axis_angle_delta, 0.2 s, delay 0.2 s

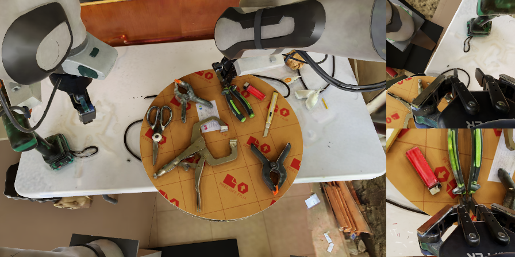R 565 -12 98, -11 20 -97, -44 87 23, 20. L 339 322 268, -15 21 -97, 79 61 0, 41. Camera 93 21 763, 41 8 -91, 9 -100 -5

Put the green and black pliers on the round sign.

right position: 0.0 -0.1 0.1; rotation: -0.06 0.15 0.99 0.5; gripper: 3.0
left rotation: 0.99 0.09 -0.05 0.1; gripper: 4.1
